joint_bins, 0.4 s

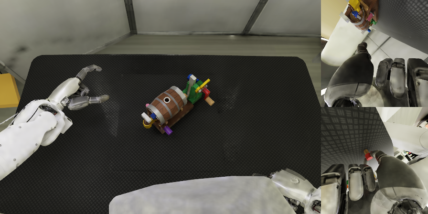R joints 116 -100 -68 116 -110 -11 13, 236 -246 28, -10 48 -87, -98 -21 0, 18, tips -38 -84 196, -36 -107 196, -18 -77 99, 1 -78 93, 19 -85 82. L joints 67 -62 -2 78 -54 -15 19, 545 252 149, 29 -82 -50, 95 32 2, 93, tips -63 48 198, -64 156 197, -21 74 101, -1 77 95, 18 83 84. Camera 176 52 786, 42 0 -91, 1 -100 0

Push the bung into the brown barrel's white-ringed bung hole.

114 84 186 159 120 184 143 0 128 128 128 128 128 128 128 128 128 128 128 128 128 128 128 128 128 128 128 128 128 128 253 128 128 128 128 128 128 128 128 128 128 128 128 128 128 128
